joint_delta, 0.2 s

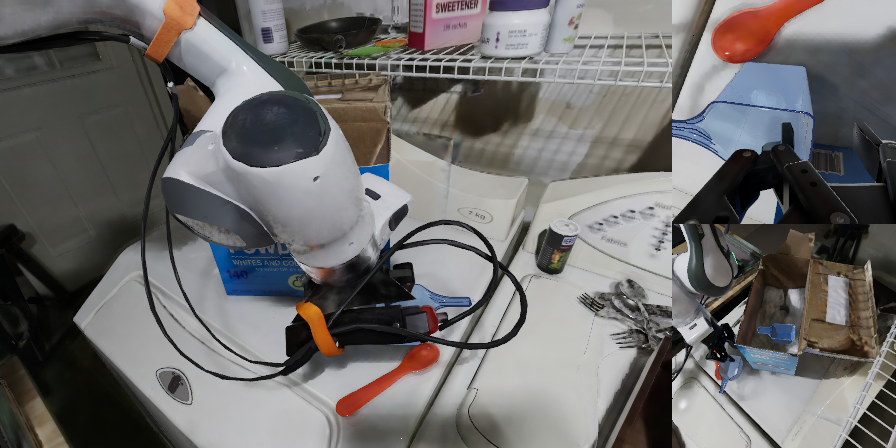R joints -8 10 -27 -134 50 152 -112, 486 -303 57, 40 8 -91, -56 81 -18, 44. Camera 197 -509 446, 62 55 -57, 62 -78 -8

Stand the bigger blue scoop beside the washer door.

R493530506524526498476460
